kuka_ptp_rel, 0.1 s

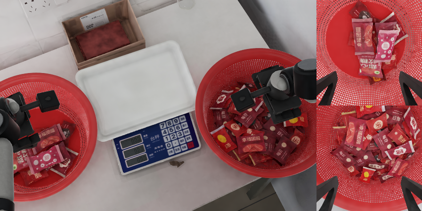R joints -108 63 -114 -107 29 28 -51, 337 -273 196, 1 -1 -100, 99 -11 1, 84. L joints -56 47 -48 -78 -10 16 -79, 540 283 162, 2 -10 -99, -100 -1 -2, 84. Camera 48 159 1181, 37 -17 -91, -42 -91 0

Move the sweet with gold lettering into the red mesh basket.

R: GRIP(85.2)
L: PTP_REL {A1 -0.45, A2 1.55, A3 -0.24, A4 -1.19, A5 0.79, A6 -0.14, A7 -0.30}
L: GRIP(84.9)
